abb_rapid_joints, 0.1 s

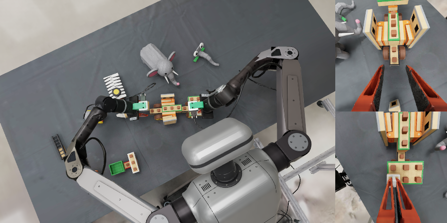R joints 29 140 -34 -26 -79 42, 292 -109 144, 13 30 -94, 90 -43 -1, 5. L joints -26 146 -90 -23 62 72, 428 108 102, -26 -57 -78, -89 45 -4, 44. Camera 151 139 1281, 18 -10 -98, -49 -87 0
T_ROB_R: MoveAbsJ [29.0,139.8,-34.1,-25.7,-78.8,41.7], vmax, fine, tool0;
T_ROB_R: g_MoveTo 5.3;
T_ROB_L: MoveAbsJ [-25.9,146.3,-89.9,-22.6,62.0,72.1], vmax, fine, tool0;
T_ROB_L: g_MoveTo 44.1;

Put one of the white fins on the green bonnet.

T_ROB_R: MoveAbsJ [29.0,139.8,-34.1,-25.8,-78.8,41.6], vmax, fine, tool0;
T_ROB_R: g_MoveTo 0.0;
T_ROB_L: g_MoveTo 45.6;
